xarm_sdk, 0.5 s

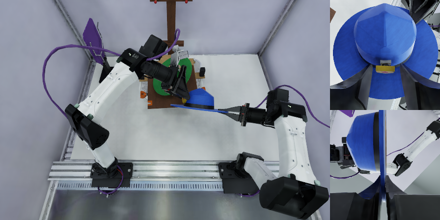R 175 -176 279, 34 88 -32, -84 13 -53, 4. L 234 -35 305, -12 -84 -53, -54 -39 75, 46. Camera -117 18 842, 47 4 -88, 0 -100 -4
right.set_servo_cartesian([175.1, -175.5, 278.6, -121.2, 51.7, -46.5])
right.set_gripper_position(38)
left.set_servo_cartesian([233.9, -34.6, 305.2, 125.3, -24.0, -24.5])
left.set_gripper_position(451)

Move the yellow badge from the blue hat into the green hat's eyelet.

right.set_servo_cartesian([175.0, -175.4, 278.6, -121.2, 51.6, -46.5])
right.set_gripper_position(0)
left.set_servo_cartesian([234.7, -34.6, 304.4, 125.4, -24.5, -24.3])
left.set_gripper_position(13)
